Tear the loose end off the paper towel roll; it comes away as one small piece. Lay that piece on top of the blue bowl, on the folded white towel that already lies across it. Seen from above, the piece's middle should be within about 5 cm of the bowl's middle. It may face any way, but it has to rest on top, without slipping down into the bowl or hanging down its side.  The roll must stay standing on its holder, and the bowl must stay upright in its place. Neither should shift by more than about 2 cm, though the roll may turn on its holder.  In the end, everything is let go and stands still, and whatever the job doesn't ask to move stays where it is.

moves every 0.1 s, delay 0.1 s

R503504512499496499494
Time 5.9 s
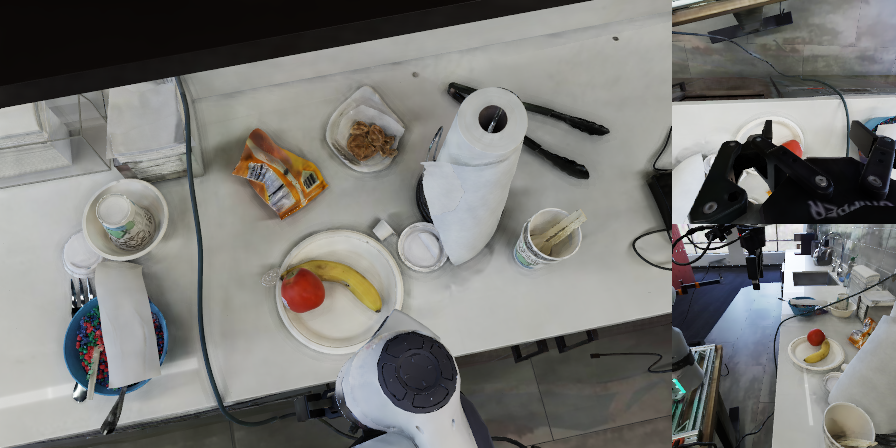C573 R502733260485599496403485480088e560663151

R506509525497491498494
R511517547495483496485
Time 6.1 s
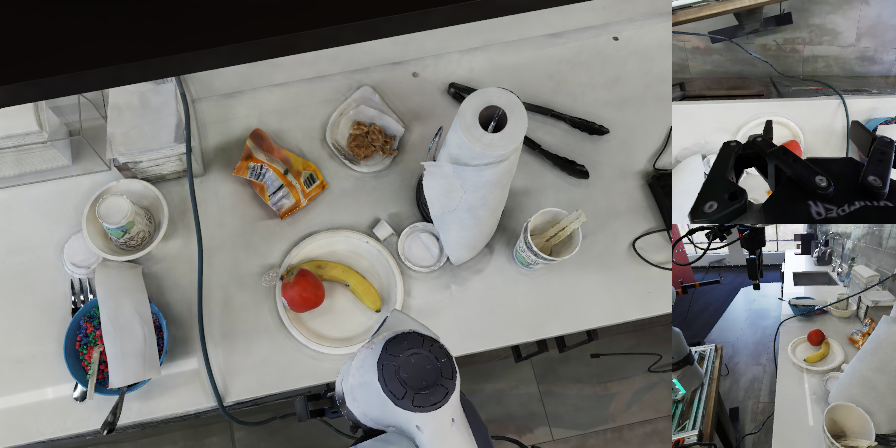C573 R503734261486599495404485478082e559662153

R515522567494478494490
R516525581492474492481
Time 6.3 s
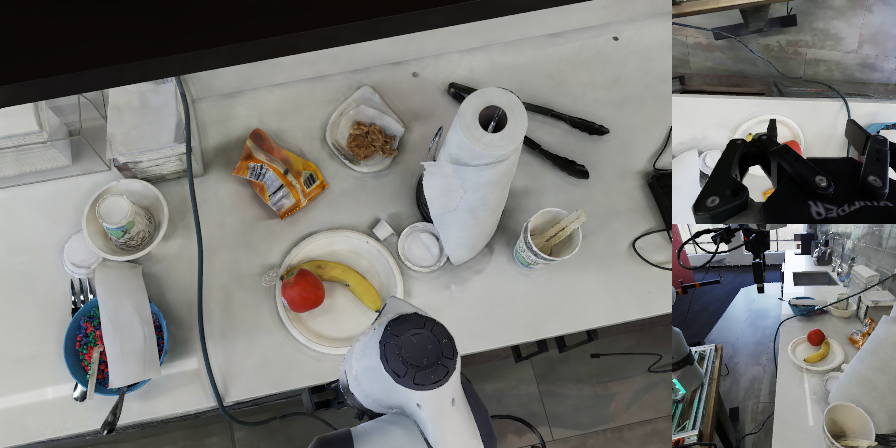C573 R505736265487599493405485472076e558660158

R515526588491472491490
R515524591491471491482
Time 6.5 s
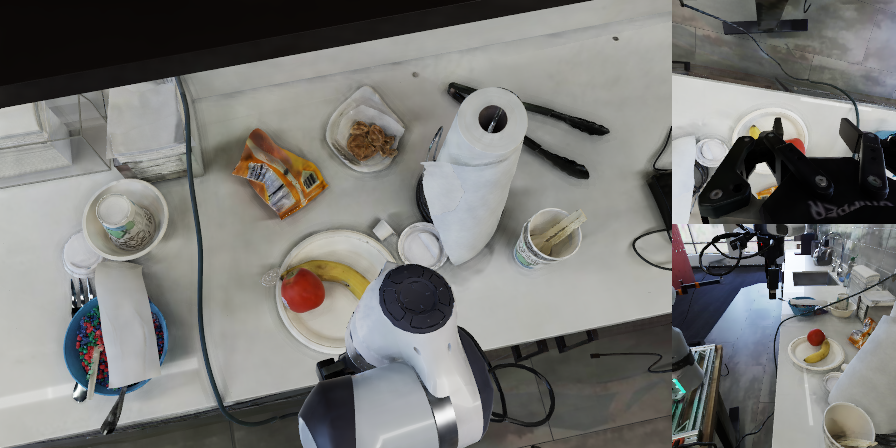C573 R508740274491599489409487460066e554656169

R515521591490471490491
R516516590490471490486
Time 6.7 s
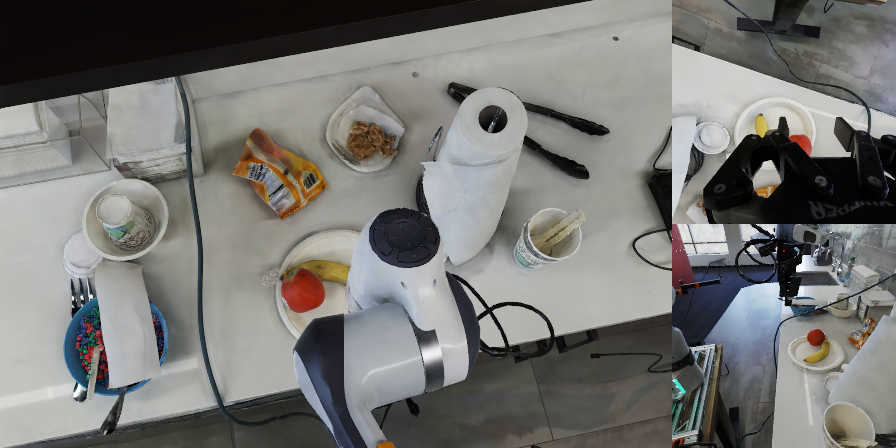C573 R511745289498599483417489445052e547654187

R517510590490471490494
R518505590490471490488
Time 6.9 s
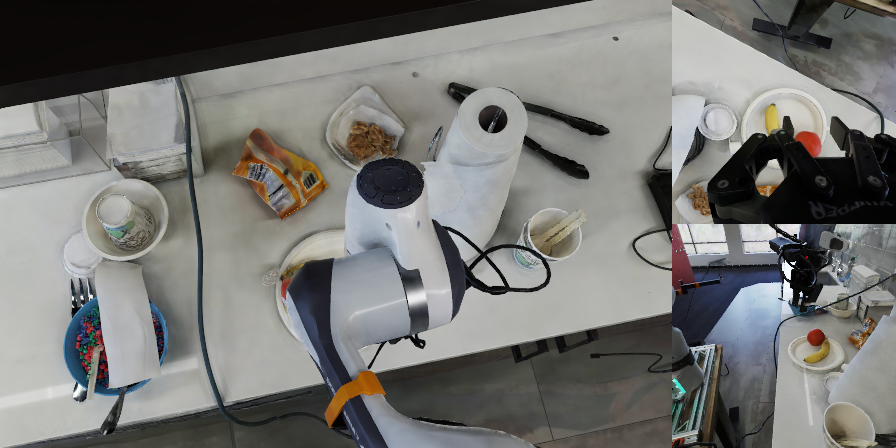C573 R513748301504598480425490435045e542655201

R519502591490471490494
R518500585491474491491
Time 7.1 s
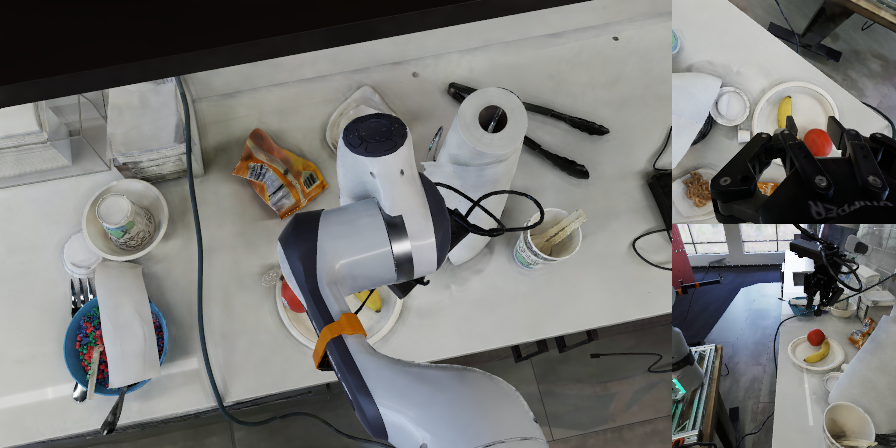C573 R515748310510597477432490427042e538657210

R517499579492477492500
R514498563494482494494
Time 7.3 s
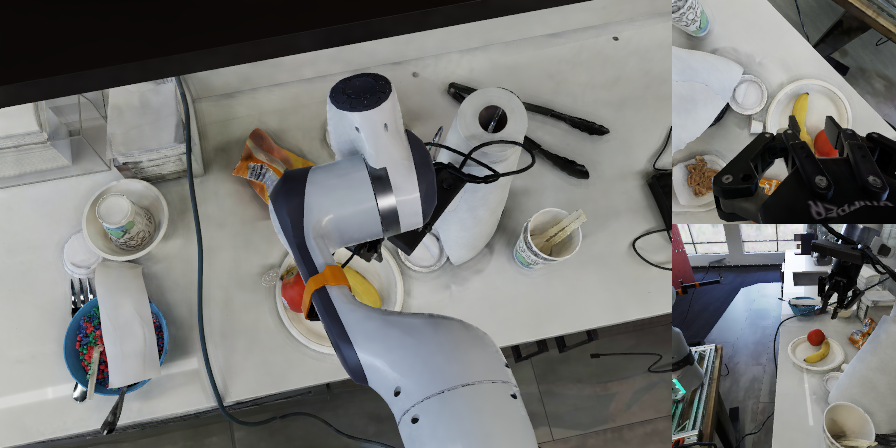C573 R517749321516596476442489419037e533662222

R511497550495486495500
R508495533496491496500
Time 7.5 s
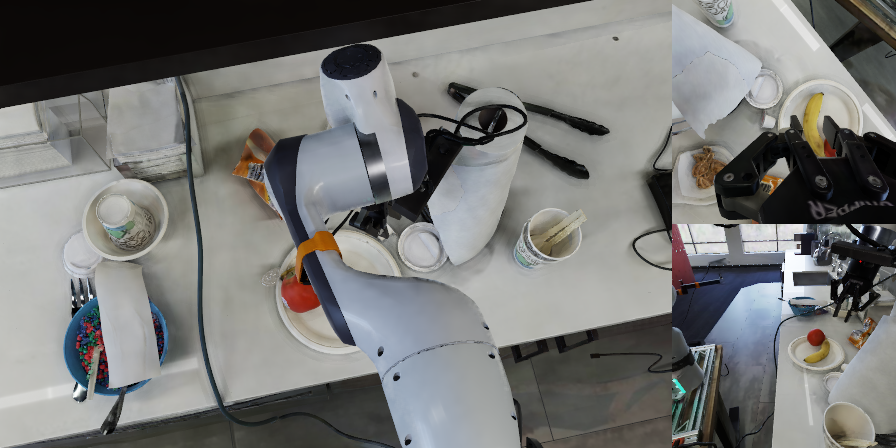C573 R519750331521594474450488414033e530669231

R506493520498495497500
R505492512499497498500
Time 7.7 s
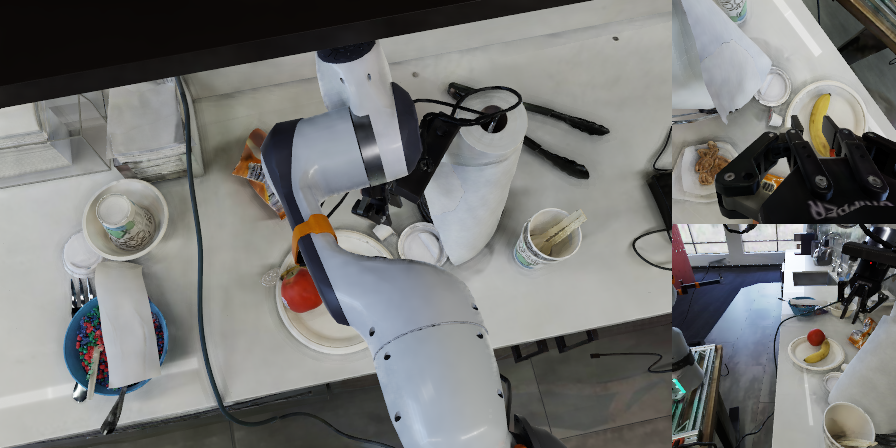C573 R520750333523594474452487413033e529671235

R505492508
R505492506
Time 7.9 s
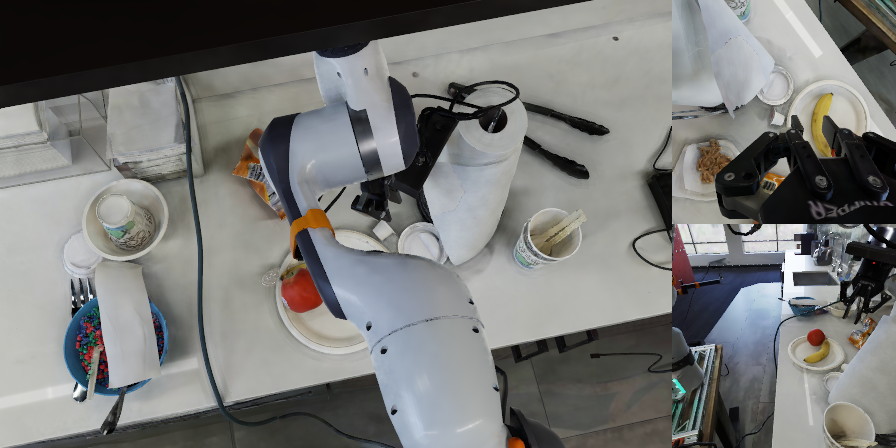C573 R520750334523594474453487413033e529672236

R505494505
R504496504
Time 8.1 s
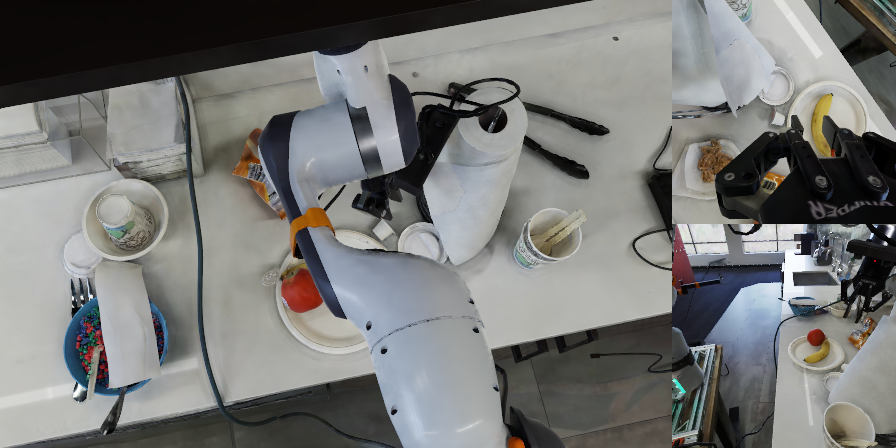C573 R520749335524594474453487412033e529672236

R503499503
R501500502
